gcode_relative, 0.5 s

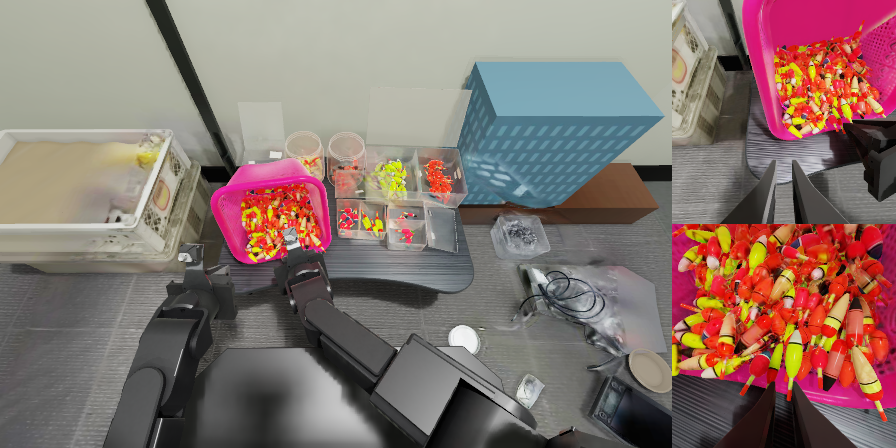R 494 113 27, 73 29 -62, 35 -94 -2, 12. L 417 229 131, 80 -4 -59, -5 -100 0, 12. Base. Camera 216 23 656, 50 -1 -87, -1 -100 0

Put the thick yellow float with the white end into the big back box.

T1 G91 G1 X0.2 Y-3.9 Z-2.3 A-0.4 B0.0 C0.1 S10.1
T2 G91 G1 X0.0 Y0.0 Z0.0 A0.0 B0.0 C0.0 S12.4
